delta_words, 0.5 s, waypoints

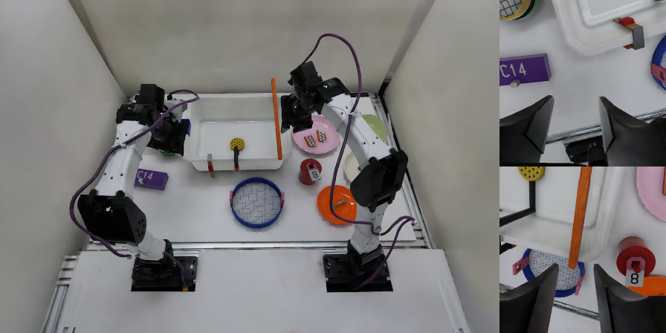R 127 729 592, -26 87 42, 96 20 18, 39. L -241 741 515, 14 90 41, 96 -4 -26, 50. Camera 959, 0 85 52, 100 0 0

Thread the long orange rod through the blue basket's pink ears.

R left 22 down 40 away 5 tipnear 8 cw 8 tipright 13 open 1 L right 144 down 48 near 63 tipaway 6 cw 34 tipright 3 open 1
